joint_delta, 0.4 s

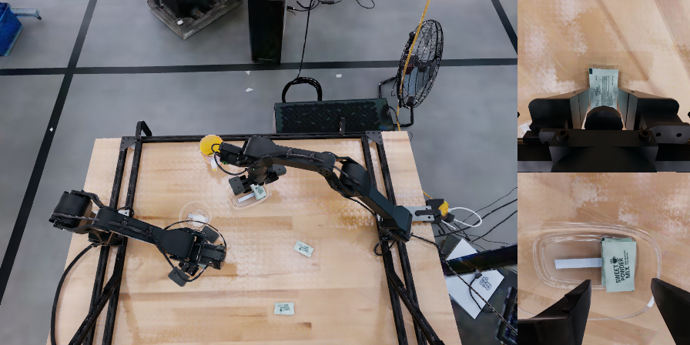R joints -19 138 124 -77 -1 46, 151 -23 67, -1 -1 -100, 41 -91 1, 51. L joints -14 103 60 -48 0 -160, -80 169 20, 0 1 -100, -83 56 1, 31. Camera -211 -28 996, 40 0 -91, -2 -100 -1

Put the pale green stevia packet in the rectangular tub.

R500500508493500497501 L499491511480500500495
